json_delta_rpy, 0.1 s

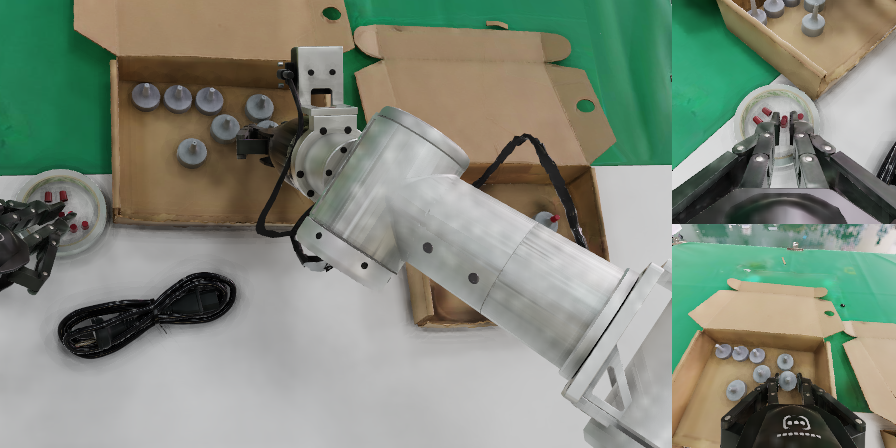R 512 21 23, 50 3 -87, 5 -100 0, 32. L 412 256 31, 49 -51 -71, -72 -69 -1, 10. Camera 141 210 865, 28 -28 -92, -11 -96 26

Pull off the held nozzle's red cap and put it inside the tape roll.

{"right": {"position": {"x": 0.0, "y": 0.6, "z": 0.1}, "grip": 0.39}, "left": {"grip": 0.20}}
